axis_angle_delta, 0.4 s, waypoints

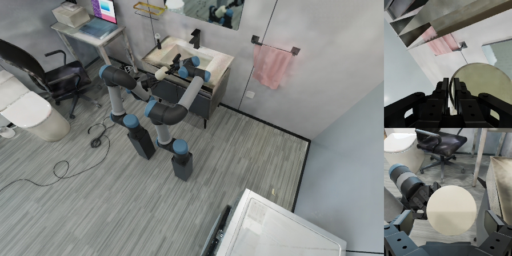R 451 126 672, -10 84 -53, 99 12 -1, 85. L 412 221 537, 68 -72 14, 58 65 50, 7. Camera -499 -637 1674, 46 26 -85, 49 -87 0

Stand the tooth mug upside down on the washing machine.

right position: 0.0 4.8 -4.4; rotation: 0.67 0.21 -0.71 0.7; gripper: 8.5
left rotation: -0.66 0.72 -0.21 0.1; gripper: 0.0
